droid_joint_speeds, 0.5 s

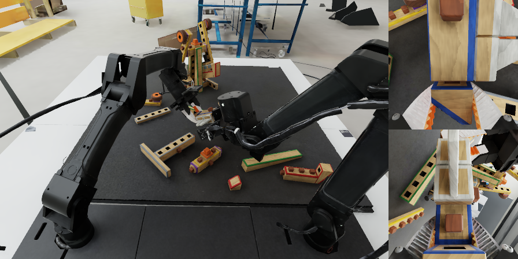R joints 50 89 29 34 34 -98, 336 -75 157, 93 13 -35, 27 43 86, 31. L joints -20 154 142 -91 45 107, 396 3 105, -41 -61 -68, -84 55 1, 31. Camera -218 11 557, 77 0 -64, 1 -100 1

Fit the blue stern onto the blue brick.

[0.02, 0.00, 0.02, 0.03, -0.11, 0.03, 0.78, -0.05, -0.02, 0.06, 0.02, 0.06, 0.01, 0.78]
